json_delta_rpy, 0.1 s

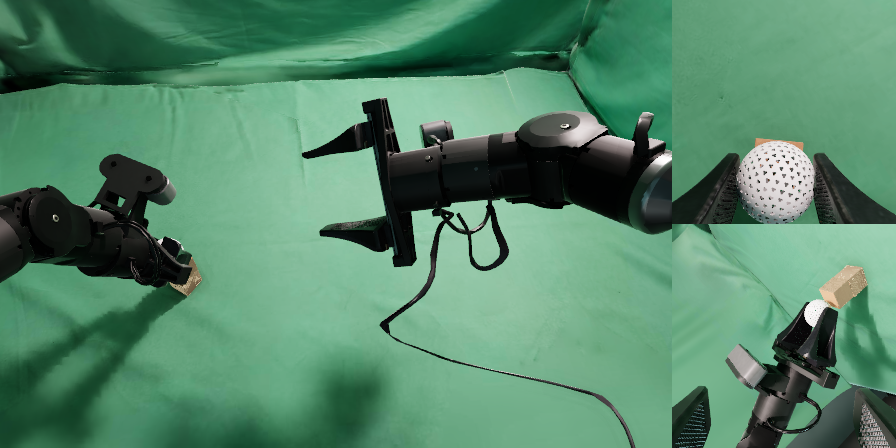R 337 23 210, 23 88 -40, -67 -15 -72, 74. L 351 222 88, 45 -25 -86, -49 -87 0, 39. Camera 25 33 594, 58 -4 -82, -7 -100 0

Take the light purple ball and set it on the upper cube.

{"right": {"grip": 0.75}, "left": {"position": {"x": 0.1, "y": 0.1, "z": -2.6}, "grip": 0.34}}
